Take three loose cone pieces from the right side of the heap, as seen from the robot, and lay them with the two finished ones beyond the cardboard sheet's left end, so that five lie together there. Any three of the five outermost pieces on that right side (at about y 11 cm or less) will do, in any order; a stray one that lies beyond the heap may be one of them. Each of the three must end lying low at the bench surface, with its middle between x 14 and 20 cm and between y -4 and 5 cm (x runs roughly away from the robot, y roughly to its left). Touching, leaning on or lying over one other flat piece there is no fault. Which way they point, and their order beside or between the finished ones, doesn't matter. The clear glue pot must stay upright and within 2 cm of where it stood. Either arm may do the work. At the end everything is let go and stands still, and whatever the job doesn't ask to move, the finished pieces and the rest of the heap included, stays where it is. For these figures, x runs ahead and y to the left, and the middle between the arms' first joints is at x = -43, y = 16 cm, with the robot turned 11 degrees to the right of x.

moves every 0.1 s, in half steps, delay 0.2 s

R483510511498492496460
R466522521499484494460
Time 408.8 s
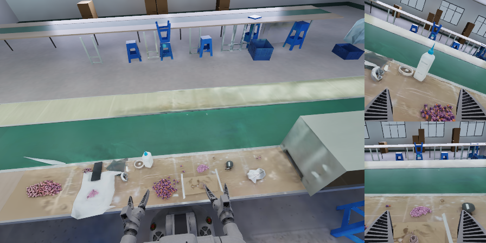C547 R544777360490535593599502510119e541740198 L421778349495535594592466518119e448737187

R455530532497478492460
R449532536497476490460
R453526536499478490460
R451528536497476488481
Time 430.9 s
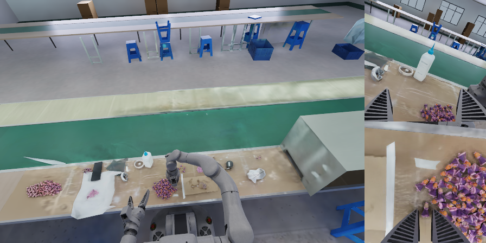C547 R472828385500600501401500483022e538712347 L421778349495535594592466518119e448737187

hold
hold
hold
R502500500500500500479
R500500500500500500479
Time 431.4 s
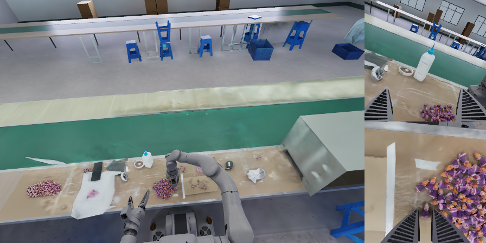C547 R472828385500600501402500483022e538712347 L421778349495535594592466518119e448737187

R500500500500500500489
R500500500500498500489
R500500500500498500489
hold
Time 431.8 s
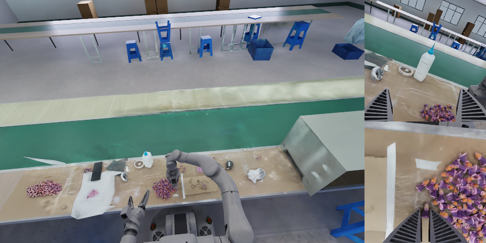C547 R473828385500600500402500482013e538712347 L421778349495535594592466518119e448737187

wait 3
R502486504
R501470508500502500490
R507460535504508502490
R511458555508512503490
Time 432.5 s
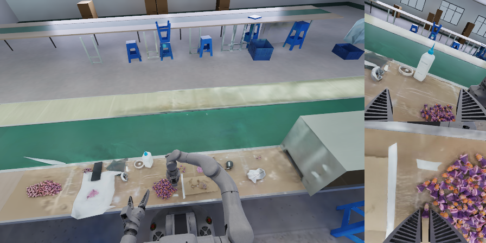C547 R473826385500600500402500482013e539711348 L421778349495535594592466518119e448737187

R514458564510516503490
R514474571512516505490
R516490574512516505490
R516498566510514503490
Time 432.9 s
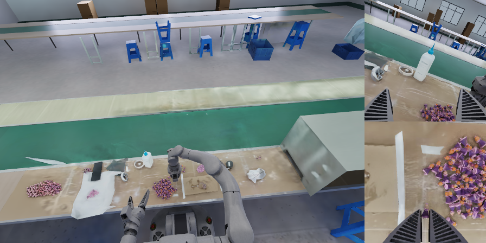C547 R476820396498600506400499491013e541709348 L421778349495535594592466518119e448737187

R512502543506510503490
R509512531504508502490
R508518527504508500490
R506518523504506500490
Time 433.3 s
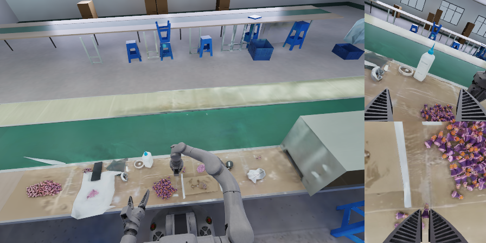C547 R479821406497599511400497499013e541710348 L421778349495535594592466518119e448737187

R503516516
R505512512e498520496
R502512504500502500490
R500512500
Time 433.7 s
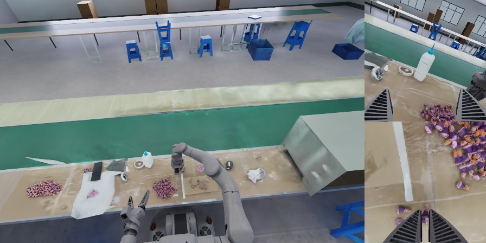C547 R480824411497599514400497501013e540713347 L421778349495535594592466518119e448737187

R502510504
R500510504
R498512500
R498510500
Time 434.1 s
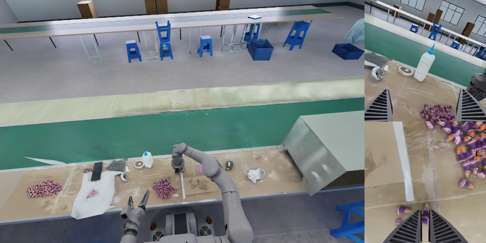C547 R480826411497599514400497502013e539716347 L421778349495535594592466518119e448737187

R498506500
hold
Re510498501
Re510498501
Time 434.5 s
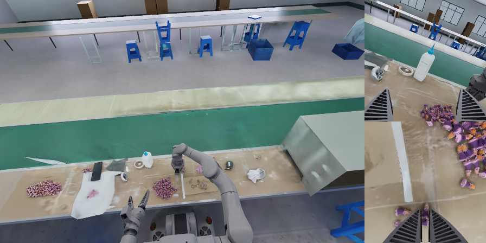C547 R480827411497599514400497502013e538717346 L421778349495535594592466518119e448737187

Re510498501
Re510498501
R498496500502502502514e510492503
R498494500502502502511e512492503
R502482504500500500509
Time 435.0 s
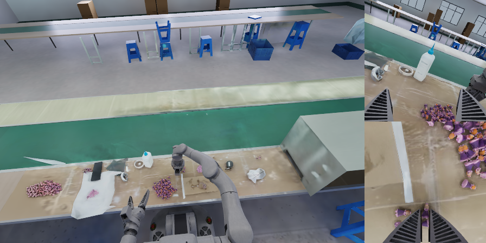C547 R480828411497599513400497503013e538717347 L421778349495535594592466518119e448737187

R504472504
R506442503
R514418501
R541418508
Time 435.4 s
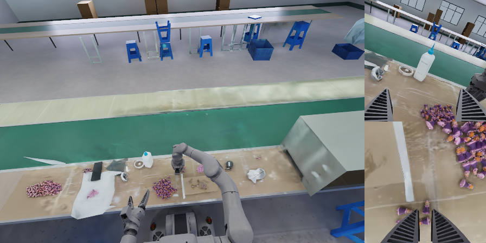C547 R480822410497599513400497502022e542713347 L421778349495535594592466518119e448737187

R564430508
R556456505
R538476505
R524488502
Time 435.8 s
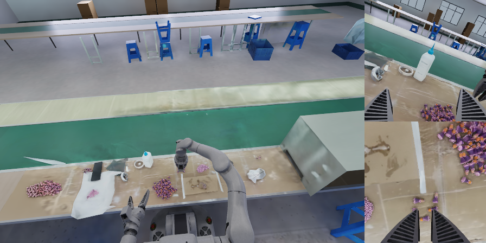C547 R489810410497599513400497502022e551704349 L421778349495535594592466518119e448737187

R520492502
R516494501
R514494503
R512494503
